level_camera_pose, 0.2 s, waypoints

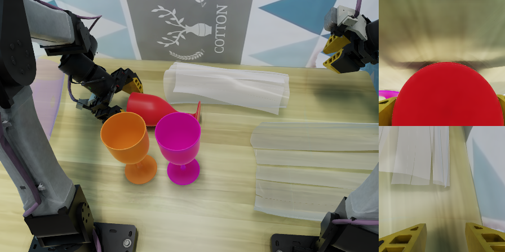R 302 433 469, -58 77 26, 22 -16 96, 35. L -160 525 405, 59 80 -11, 17 1 99, 82. Camera 568, -3 83 55, 100 4 0
R576608367442577526522484596035 L460631351559580489517501599082

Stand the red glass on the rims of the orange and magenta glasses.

R576608367442578526522484596036 L460631351559580489516501599068
